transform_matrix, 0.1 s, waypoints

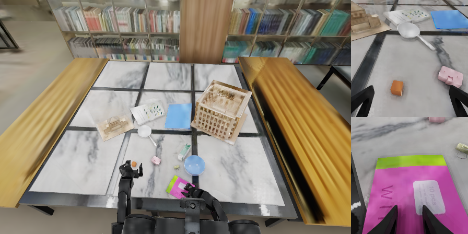R 315 16 21, 43 73 -53, 87 -50 1, 30. L 432 357 133, 93 -1 -36, 0 -100 2, 99. Camera -107 51 1182, 68 3 -73, 5 -100 0
right matrix: 0.258 0.867 0.427 0.315 0.462 -0.499 0.733 0.016 0.849 0.008 -0.529 0.021; gripper: 0.030
left matrix: 0.361 -0.003 0.933 0.432 0.017 -1.000 -0.010 0.357 0.932 0.020 -0.361 0.133; gripper: 0.099

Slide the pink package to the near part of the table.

right matrix: 0.268 0.854 0.446 0.329 0.465 -0.520 0.717 0.031 0.844 0.015 -0.536 0.015
left matrix: 0.363 -0.004 0.932 0.432 0.019 -1.000 -0.011 0.357 0.932 0.022 -0.363 0.132
